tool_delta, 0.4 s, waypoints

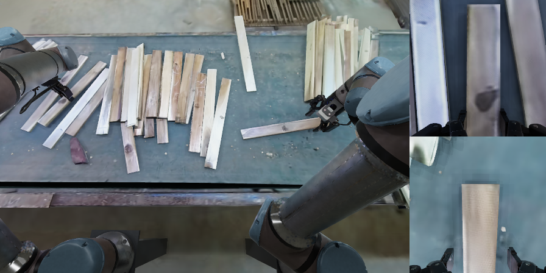R 442 747 421, -22 97 -3, 16 0 -99, 72. L -630 745 559, 0 100 -1, -89 1 46, 45. Camera 767, -1 90 43, 100 1 0

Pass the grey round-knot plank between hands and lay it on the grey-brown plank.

R495500477500500500501 L499501466500500500460
